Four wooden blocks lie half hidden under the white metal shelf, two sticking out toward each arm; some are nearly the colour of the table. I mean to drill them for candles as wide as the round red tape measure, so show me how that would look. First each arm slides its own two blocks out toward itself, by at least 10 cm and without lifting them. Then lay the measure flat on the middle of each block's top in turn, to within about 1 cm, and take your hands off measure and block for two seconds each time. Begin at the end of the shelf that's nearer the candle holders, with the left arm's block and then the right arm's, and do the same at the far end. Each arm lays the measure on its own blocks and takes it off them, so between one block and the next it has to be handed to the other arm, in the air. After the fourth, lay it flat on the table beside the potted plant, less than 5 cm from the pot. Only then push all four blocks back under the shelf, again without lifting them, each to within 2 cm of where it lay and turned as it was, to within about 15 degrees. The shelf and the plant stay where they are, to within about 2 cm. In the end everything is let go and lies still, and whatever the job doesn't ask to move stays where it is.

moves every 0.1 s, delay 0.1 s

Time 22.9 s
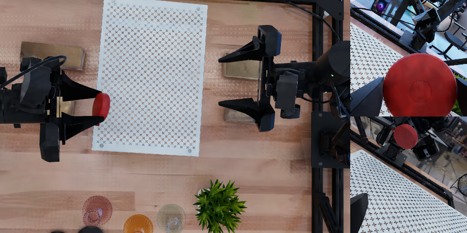C584 R523645274401497490494441581079 L483652262599509507511444418051

R462470483512490522500 L536459500487487470490
R468474486510491519500 L538461502489489474490
R476482490507494513500 L530475504494493485490
R482487492505496510500 L521487505497497493490
R491493496503498505500 L510496504
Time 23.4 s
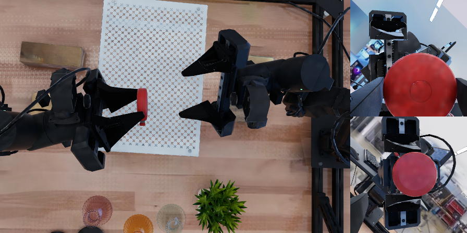C584 R509634266407472475503428570079 L500637262594477524501430429051

R497498499 L503499501
hold
hold
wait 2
R493499498
R485499496
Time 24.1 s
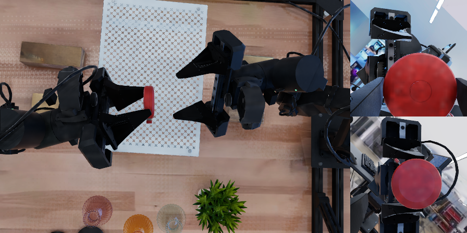C584 R508633266408471474503428569079 L501637263594476524501430429051

R479496495
R476494494
R481494495499501500491
R487496497499501500491
R494498500500501500462
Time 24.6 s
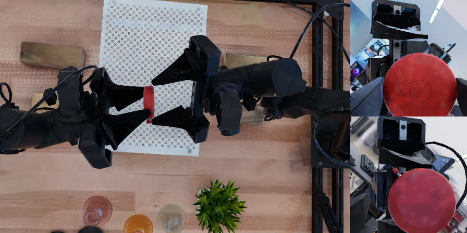C584 R498631263408471474503428569073 L501637263594476524501430429051

R498499500500500500467
R500500501500500500479
R500500501500500500487
R500499500500500500487
R500499500500500500487
L500500500500500501529
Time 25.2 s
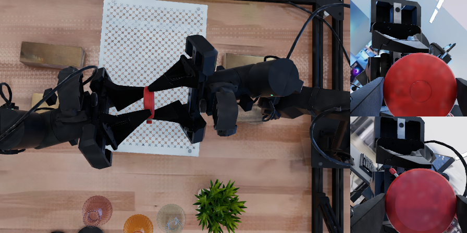C584 R497631263408471474504428569051 L501637263594476524501430429051

L500499499500500500529
L500499500500500500521
L499500500
R507502502 L494503498
R513505504 L489504497
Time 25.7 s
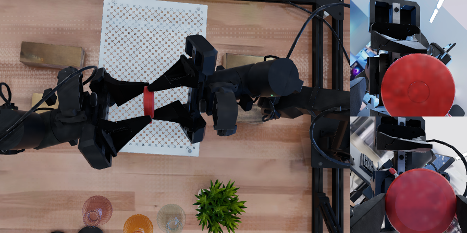C584 R498631264408471475503428569051 L500637263594477524501430429078

R527516506497504493490 L479506495
R538524506494506486490 L472508493
R543535506489511477490 L476507494
R542542504487513471490 L483504496
R540543502486515468490 L492501498
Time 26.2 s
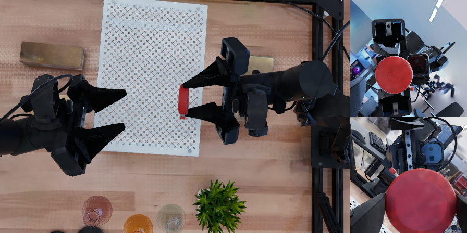C584 R513642266401490487496436577051 L490640260594477524501430429078

R538543501485515468490 L497501499
R538542500485515468490
R538541501485515468490
R539541500485514468490
R540542500485515469490
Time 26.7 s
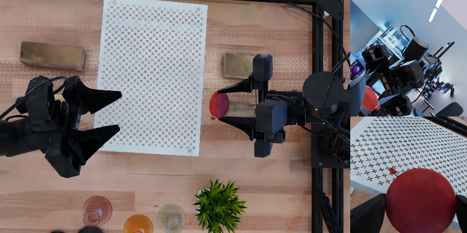C584 R532667269414550509490466594051 L489640259594476524500430429078

R540541500486515469490
R540541500486515468490
R536538500487513471490
R533534499488512474490
R524524500492509481490
